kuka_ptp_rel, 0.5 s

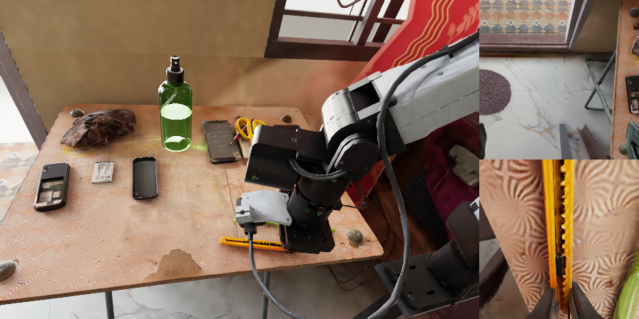R joints 68 96 51 -45 -1 -7, 98 -155 14, -1 1 -100, 96 -26 -1, 10. L joints 14 77 98 -84 6 11, 272 446 309, 46 0 -89, 2 -100 1, 98. Camera -84 33 402, 68 -27 -68, -24 -96 14

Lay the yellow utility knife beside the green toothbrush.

R: PTP_REL {A1 -0.01, A2 0.10, A3 0.01, A4 0.09, A5 0.03, A6 0.00}
R: GRIP(0.0)
